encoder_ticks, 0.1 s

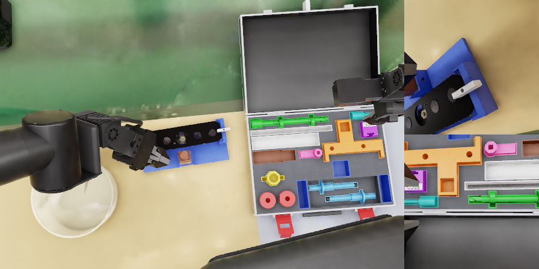R joints -103 -69 142 -127 -36 51 23, 290 -340 123, 0 0 -100, 99 -15 1, 40. L joints -81 44 -131 -102 -157 -2 36, 282 122 71, -28 -41 -87, 83 -55 -1, 0. Camera 190 50 904, 15 -3 -99, -22 -98 0
876,1260,3667,606,1635,2630,2315,40,1124,2543,555,884,261,2028,2452,0

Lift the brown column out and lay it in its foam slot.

835,1244,3669,573,1643,2659,2352,40,1124,2543,555,884,261,2028,2452,0
